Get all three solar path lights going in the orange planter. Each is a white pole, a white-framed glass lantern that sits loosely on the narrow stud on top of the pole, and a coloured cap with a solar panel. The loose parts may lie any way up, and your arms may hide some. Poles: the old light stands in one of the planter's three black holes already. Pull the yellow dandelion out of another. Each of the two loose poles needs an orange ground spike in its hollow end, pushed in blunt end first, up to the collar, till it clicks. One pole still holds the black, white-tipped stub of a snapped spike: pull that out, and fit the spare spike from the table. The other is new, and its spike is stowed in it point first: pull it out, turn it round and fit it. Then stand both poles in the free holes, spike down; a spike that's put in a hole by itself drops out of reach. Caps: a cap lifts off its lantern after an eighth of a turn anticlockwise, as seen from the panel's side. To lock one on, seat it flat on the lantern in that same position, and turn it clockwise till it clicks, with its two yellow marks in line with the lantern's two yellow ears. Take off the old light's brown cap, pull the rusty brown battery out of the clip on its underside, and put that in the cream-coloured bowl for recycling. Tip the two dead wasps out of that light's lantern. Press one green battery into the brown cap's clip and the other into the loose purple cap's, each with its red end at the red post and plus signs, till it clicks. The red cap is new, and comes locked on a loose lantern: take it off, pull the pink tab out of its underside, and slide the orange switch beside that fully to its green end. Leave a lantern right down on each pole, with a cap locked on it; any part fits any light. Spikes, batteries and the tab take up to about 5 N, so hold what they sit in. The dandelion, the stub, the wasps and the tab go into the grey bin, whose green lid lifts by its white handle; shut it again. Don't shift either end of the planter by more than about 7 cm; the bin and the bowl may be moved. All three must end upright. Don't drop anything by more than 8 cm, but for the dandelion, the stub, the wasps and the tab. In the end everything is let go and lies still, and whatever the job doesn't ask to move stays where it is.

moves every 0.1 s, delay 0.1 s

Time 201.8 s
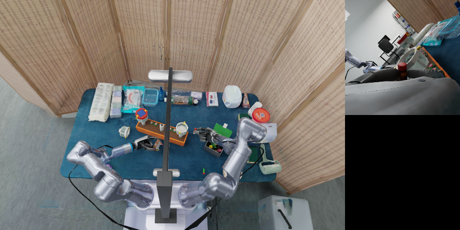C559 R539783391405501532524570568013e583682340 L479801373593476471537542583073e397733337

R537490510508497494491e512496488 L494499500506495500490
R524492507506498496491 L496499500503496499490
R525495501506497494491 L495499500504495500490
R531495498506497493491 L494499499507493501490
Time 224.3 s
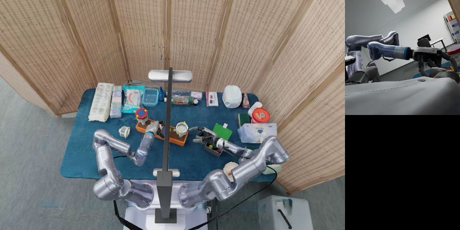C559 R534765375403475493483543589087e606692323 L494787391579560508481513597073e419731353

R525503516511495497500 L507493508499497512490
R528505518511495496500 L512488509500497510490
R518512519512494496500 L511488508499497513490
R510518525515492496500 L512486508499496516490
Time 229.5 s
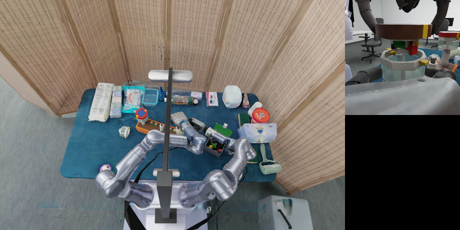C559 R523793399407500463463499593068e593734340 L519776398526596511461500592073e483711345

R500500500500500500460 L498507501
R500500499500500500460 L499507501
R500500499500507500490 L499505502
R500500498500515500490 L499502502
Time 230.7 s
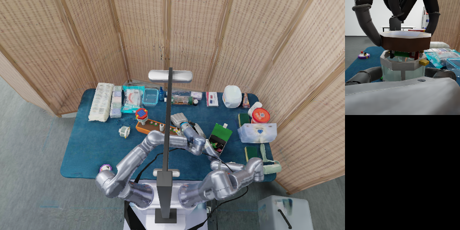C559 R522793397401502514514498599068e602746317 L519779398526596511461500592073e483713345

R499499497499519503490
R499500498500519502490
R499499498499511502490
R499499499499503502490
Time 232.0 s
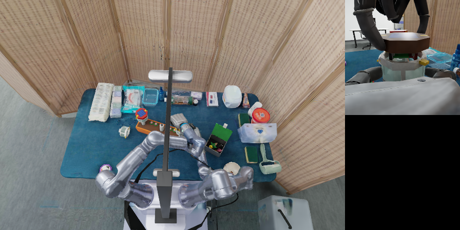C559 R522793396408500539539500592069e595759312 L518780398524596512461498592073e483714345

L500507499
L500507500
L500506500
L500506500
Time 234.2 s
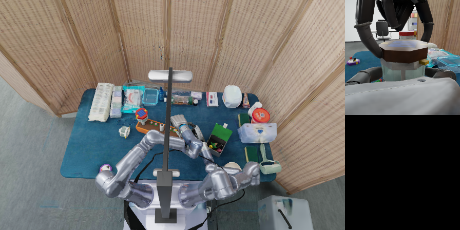C559 R522793397402499522522500598069e601749316 L518783398525596510468498595073e480715347

R500500503501482498490 L499502500499506500490
R500500503502482497490 L499502500499505500490
R499500503503482498490 L499502500500506500490
R499500503503482498490 L499502500500506500490
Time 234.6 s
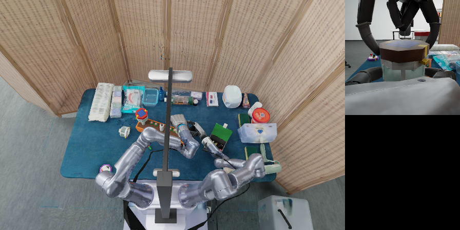C559 R522793398400498497497501600069e603740323 L518783398526596508476499597073e476714350

R499500502503482497490 L499502499499506501490
R500500501503489497490 L499502499499504500490
R500500500503496498490 L500502499
L500502499
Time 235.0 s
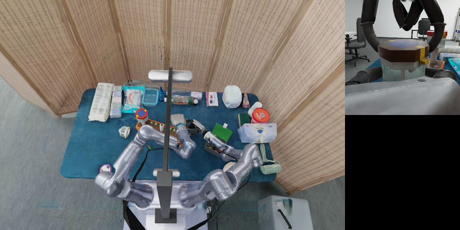C559 R522793399402500479479499598069e600734332 L518783398527596507481498598073e473713351

L500502499
L500502499
L500502499
L499502499
L499502499
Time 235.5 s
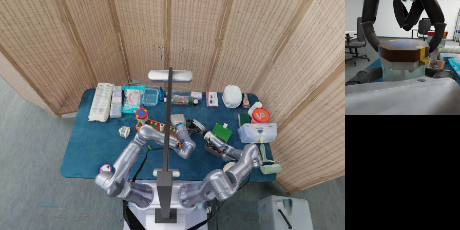C559 R523793399402500479479499598069e600734332 L518783398527596507481499598073e473713352

L499502499
L499502499
L499502499
L499502499
L499502499
R499499500500499500531 L499502499499500501530
R499499500500499500531 L499502499499500501530
R500500500500500500520 L500502499499500501522
R504501505498503501506 L501501499500500500506
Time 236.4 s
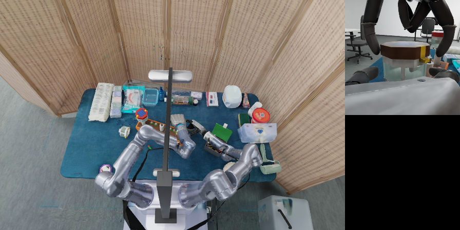C559 R521793397403501476476497597086e600734332 L518783398526596506481499598089e473713352

R505500506498503501500
R505500506498503500500
R505501506499503500500
R511498507499503501500 L498488498
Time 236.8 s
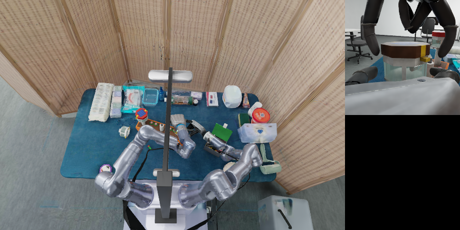C559 R521793397403501476476497597087e600734332 L518784398526596506481499598091e473713352

R518496509499503501500 L496476498
R519497510499503500500 L497466506503501499500
R515498509499503500500 L499465511504502497500
R511498507 L498465514505502497500
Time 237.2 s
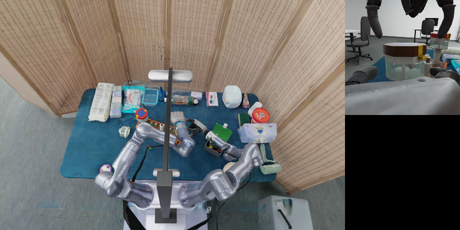C559 R524792398403500476476497597087e600733332 L516776398526596507482498598091e471708352

R509499507 L498478509503501498500
R509499507 L500479510504502498500
R510499508 L501474515506503497500
R511498508 L500467521508503496500
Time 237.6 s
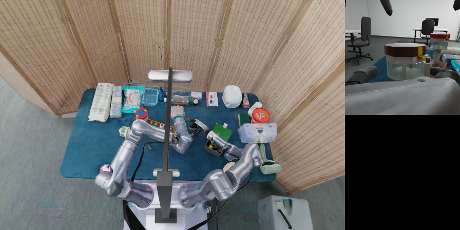C559 R526791398403500476476497597087e601732332 L516764404530595513486491599091e466703353

R509499507 L500479513505502497500
R509499507 L500478513505502498500
R509499507 L500473516506503497500
R510498508 L499467521507502496500
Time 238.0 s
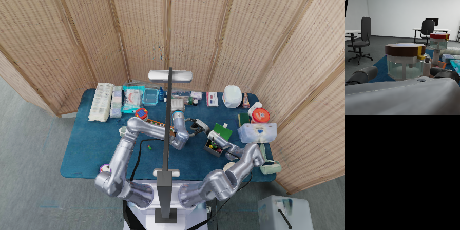C559 R527790398403500476476497597087e601732332 L517754410534592520489483598091e462699354

R509499508 L499479513504501498500
R509499508 L497479514505503497500
R509499507 L494474519507504497500
R509498507 L490470523509504497500
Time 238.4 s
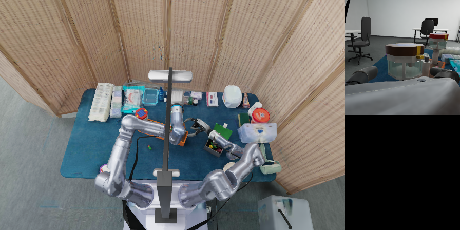C559 R529790399403500476476498597087e601731332 L516744417538589526492475597091e457695354

R508498507 L494481514506503498500
R507499507 L485488513505504499500
R506499507 L477489516506506500500
R506500507 L468487521508506500500
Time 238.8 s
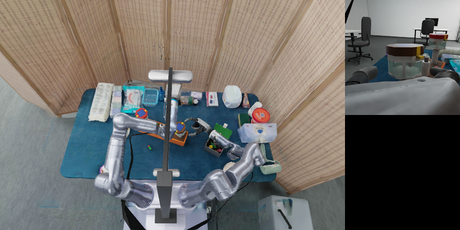C559 R529790399403501476476497597087e601731332 L512736423543585532498466594091e447693355

R506500507 L480492513505505500500
R506500507 L477498509504504500500
R505499506 L471500509504506500500
R505499506 L461502512505505501500
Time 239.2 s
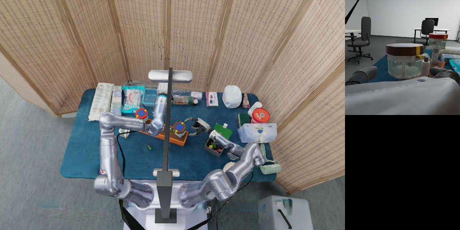C559 R530790399403501476476497597087e601731333 L504733428546582535504459591091e435692355

R505499506 L475501507503503501500
R506500507499503500500 L476508499500502502500
R506500507499503500500 L473512494500503501500
R504500505 L464517494499502502500e467506487
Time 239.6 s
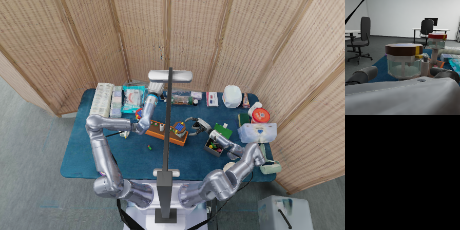C559 R530790399403501476476498597087e601730333 L491735431547581536510455589091e420693351

R504500505 L476512495
R504499504 L479511494
R504499504 L476513492499501500500
R503500505 L468519491497501502500
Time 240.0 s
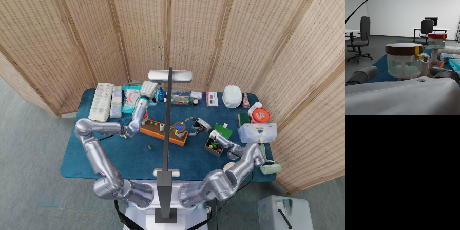C559 R530790399403501476476498597087e601730332 L480741428547582534512456589091e410695347

R504500505 L478512494
R504500505 L478512492
R504500505 L474515490499501501500
R504500505 L468520489497500502500
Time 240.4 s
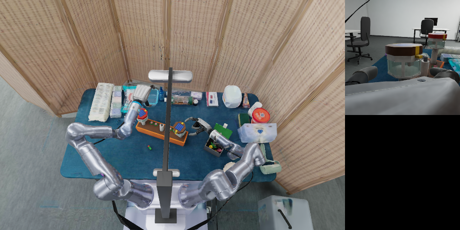C559 R530790399403501476476498597087e601730332 L471746425546583531515458590091e402696341

R504500505 L478513492
R502500503 L479513490498500501500
R501500502 L476516487
L470520485497500501500
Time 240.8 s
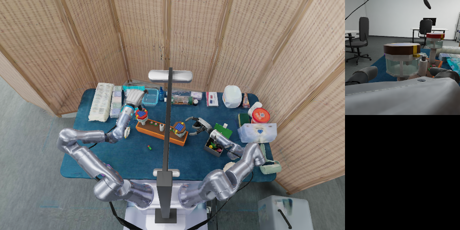C559 R531790400402501478478498597087e601730332 L461753421545585529516461591091e396697335

L480514490e490499486
L480513489498500501500
L477515484498500501500
L471520481496498501500
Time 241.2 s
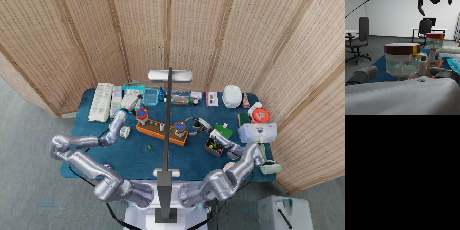C559 R531790400402501478478498598087e601730332 L454758417545585527517463591091e391698329

L481513487
L482513486498499501500
L480516482497500500500
L475520478496499500500
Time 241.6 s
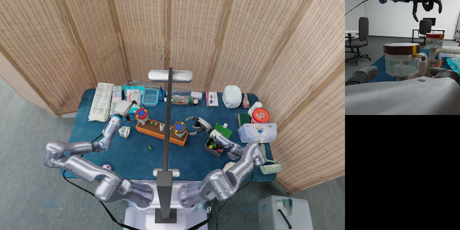C559 R531790401402501478478498598087e601730332 L444765409544587524516467593091e386700321

L481513486497499501500
L482513485497498500500
L480515481498499500500
L476519478496498500500
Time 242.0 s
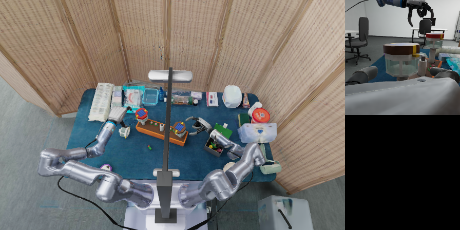C559 R531790401402501478478498598087e601730332 L437771402544587521515471594091e383701313

L483514485497498501500
L482514485498499501500
L480516481497499500500
L474520478496498500500e497500481
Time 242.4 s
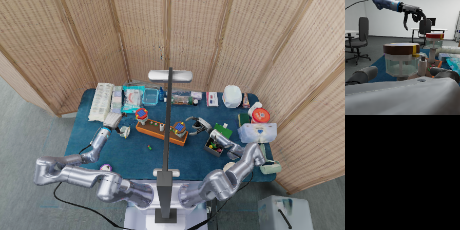C559 R531790401402501478478498598088e601730332 L430777395544588518513474596091e381702306

L483513485
L482515484497498501500
L481517480497498500500
L477522476496498500500
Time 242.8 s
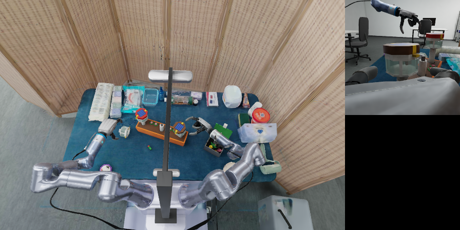C559 R531790401402501478478498598088e601730332 L423783387544588515511478597091e380703300

L484515484497498500500
L485515484497498501500
L485518479497498500500
L481523475496498499500
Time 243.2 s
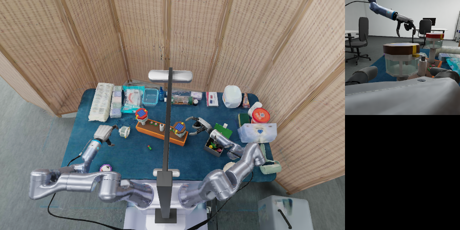C559 R531790401402501478478498598088e601730332 L416790380544589512509482598091e379704295

L482523475497498499500
L482523475497497500500
L486520478497497499500
L487520479497498499500
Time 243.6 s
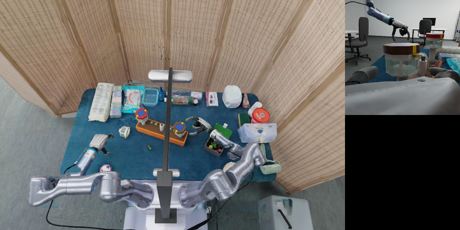C559 R531790401402501478478498598088e601730332 L410799370546588509506487599091e379707290

L486522477497498499500
L489518481497498500500
L489518481497498500500
L489520478497498499500
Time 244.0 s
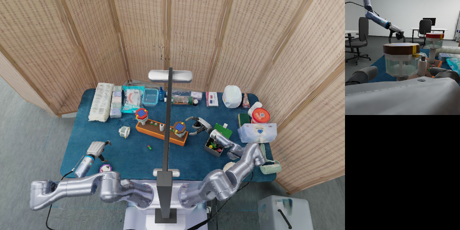C559 R531790401402501478478498598088e601730332 L406806362547588506504491599091e379711287

L487523475496497499500
L488520478497497499500
L489517481498498499500
L490517482498498499500
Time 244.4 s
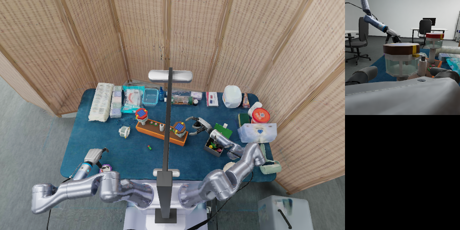C559 R531790401402501478478498598088e601730332 L402815353549587504500495600091e379715285

L491514484498499499500
L492512486498499500500
L495507492
L497506494
